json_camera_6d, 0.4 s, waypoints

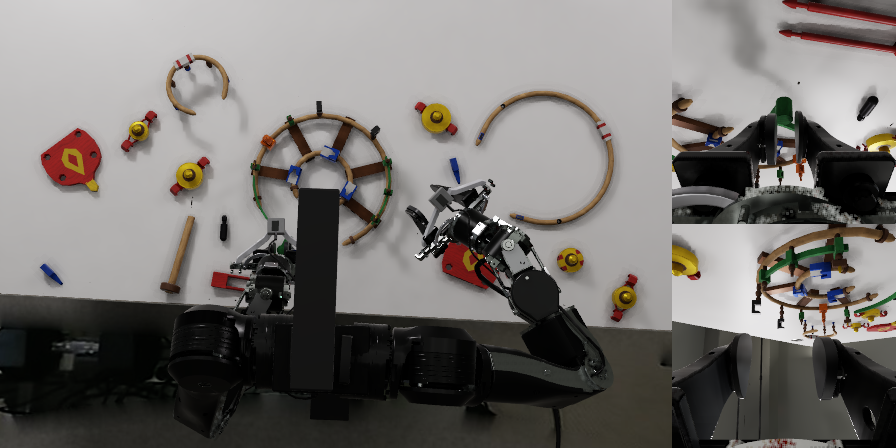R 149 -40 1423, -57 -48 67, -71 69 -11, 50. L -99 46 1512, 0 -35 94, -100 -2 0, 16. Camera 1560, 0 -15 -99
{"right": {"position": [0.149, -0.040, 1.423], "rotation": [0.410, 0.538, 0.737, -0.714, 0.692, -0.108], "gripper": 0.050}, "left": {"position": [-0.099, 0.046, 1.512], "rotation": [-0.020, 0.938, 0.347, -1.000, -0.021, -0.003], "gripper": 0.016}}

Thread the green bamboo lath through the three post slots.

{"right": {"position": [0.149, -0.040, 1.423], "rotation": [0.409, 0.538, 0.737, -0.714, 0.692, -0.109], "gripper": 0.050}, "left": {"position": [-0.101, 0.044, 1.512], "rotation": [-0.044, 0.937, 0.347, -0.999, -0.051, 0.010], "gripper": 0.000}}
